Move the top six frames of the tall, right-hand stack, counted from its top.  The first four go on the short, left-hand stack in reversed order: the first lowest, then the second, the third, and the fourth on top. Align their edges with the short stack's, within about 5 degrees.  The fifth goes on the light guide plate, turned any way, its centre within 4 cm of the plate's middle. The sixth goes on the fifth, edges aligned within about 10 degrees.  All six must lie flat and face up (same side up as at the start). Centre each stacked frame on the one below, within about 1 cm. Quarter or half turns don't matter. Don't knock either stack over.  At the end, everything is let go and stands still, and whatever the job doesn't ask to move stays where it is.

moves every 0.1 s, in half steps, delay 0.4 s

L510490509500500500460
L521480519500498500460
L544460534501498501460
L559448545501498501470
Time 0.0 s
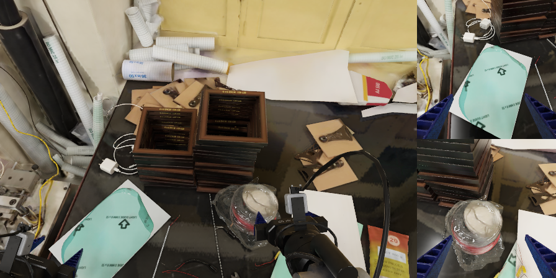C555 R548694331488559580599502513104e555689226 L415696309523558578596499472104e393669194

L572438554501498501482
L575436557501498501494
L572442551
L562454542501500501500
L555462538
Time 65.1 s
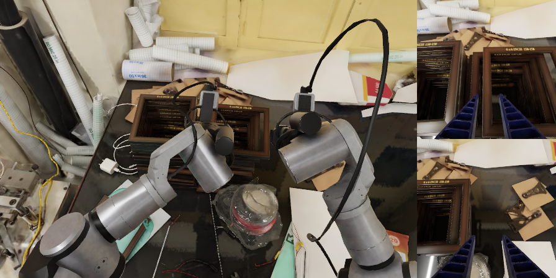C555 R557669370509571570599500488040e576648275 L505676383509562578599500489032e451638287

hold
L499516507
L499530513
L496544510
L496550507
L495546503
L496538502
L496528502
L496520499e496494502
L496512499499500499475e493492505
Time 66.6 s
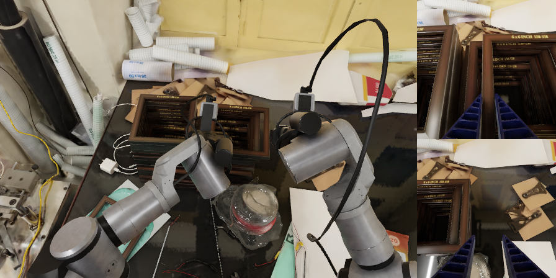C555 R557669370509571570599500488040e576648275 L505689386509561578599500489019e453640285

L497480500
L497462500
L503436503
L506426500
L501450501
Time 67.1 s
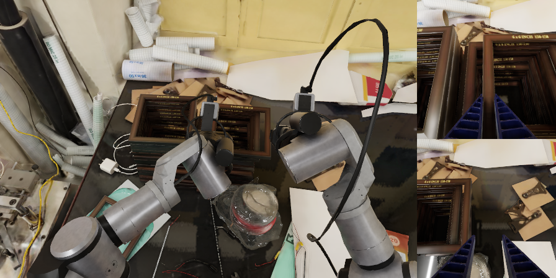C555 R557669370509571570599500488040e576648275 L505688386509562578599500489017e453639286

L504482501
hold
hold
hold
hold
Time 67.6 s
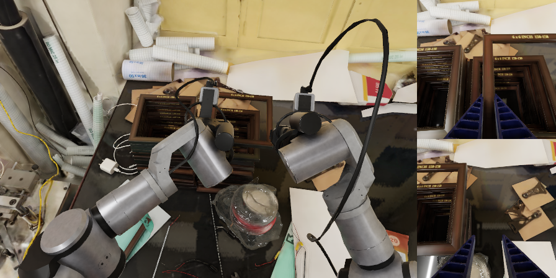C555 R557669370509571570599500488040e576648275 L505676386509561579599500489017e452634287

L484500491
L467500483
L446504473
L441502466
L446502470
L449502470500504500490
L443504465499506499490
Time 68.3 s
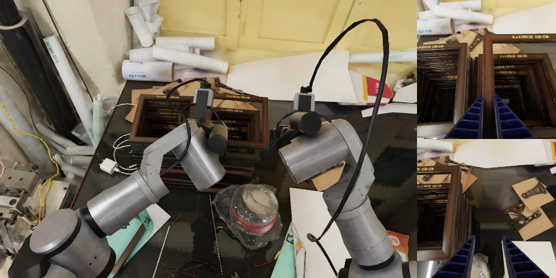C555 R557669370509571570599500488040e576648275 L500676384508561579599500489017e445636288

L434504465500506500490
L462502477
L462502477500506500490
L449502470499508499490
L430504467500506500490
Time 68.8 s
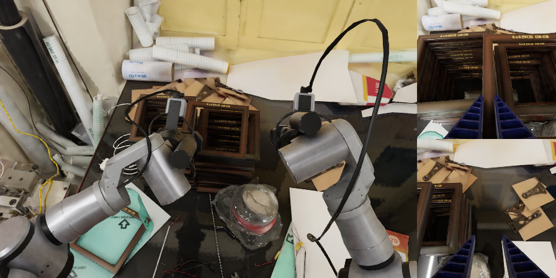C555 R557669370509571570599500488040e576648275 L485676376510561578599500487017e426641286

L465502476
L463502478500504500490
L449500470499506499490
L430502467500506500490
L462502477e460510470
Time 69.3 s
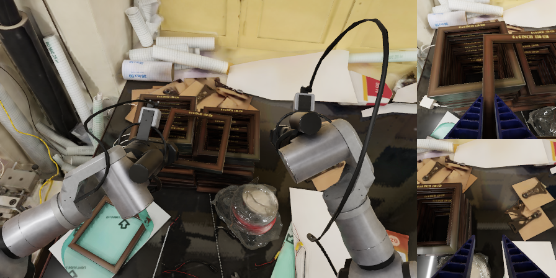C555 R557669370509571570599500488040e576648275 L472676370514561578598500482017e409642281

L462502477500504500490e461510468
L449502470499506499490
L430502467500506500490
L461502478
L461502478500504500490
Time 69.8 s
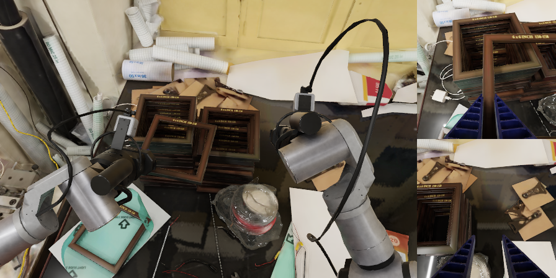C555 R557669370509571570599500488040e576648275 L460676363518561577597500477017e396642273

L449500470500508500490
L429502466499506501490
L459502477
L461506478500504500490e472488459
L450508469500506500490e466476442
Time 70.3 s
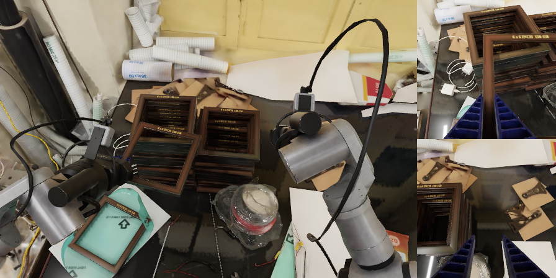C555 R557669370509571570599500488040e576648275 L448676357522561576596500472017e385639263

L430510464500504500490
L459506477
L461518478499504501490
L454526470500508500490
L437536465499506501490
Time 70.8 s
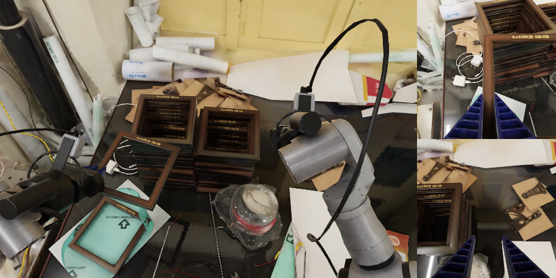C555 R557669370509571570599500488040e576648275 L434676350526561575595500467017e375632250

L459526480
L467536483499502501490
L468548479500504500490
L455566473497504500490
L471542482
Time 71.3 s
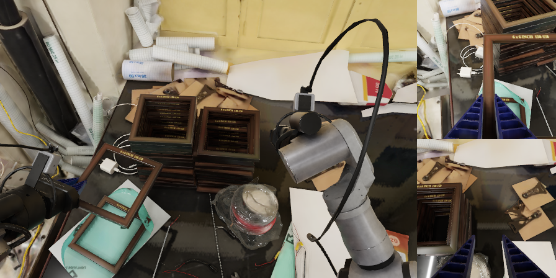C555 R557669370509571570599500488040e576648275 L423681343530561573593500462017e369622238

L475546486497502500490
L482558487499506501490
L478576483497504500490e500540494
L487544491e500530494
L485548489
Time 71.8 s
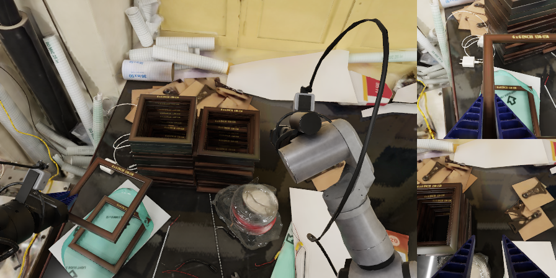C555 R557669370509571570599500488040e576648275 L416692339534560572591500458017e369621234

L485560489500502500490
L482578481
L487544491
L490544493
L487558494
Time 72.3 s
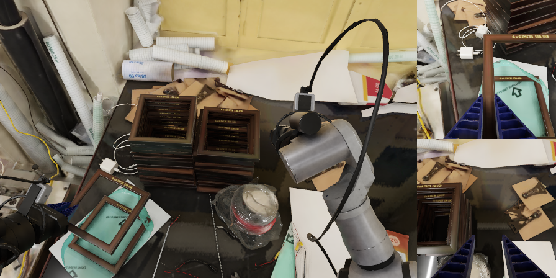C555 R557669370509571570599500488040e576648275 L413705337536561571589500455017e369627234

L485566487
L490554493
L494546497e513560482
L494540497e514564475
L488526495
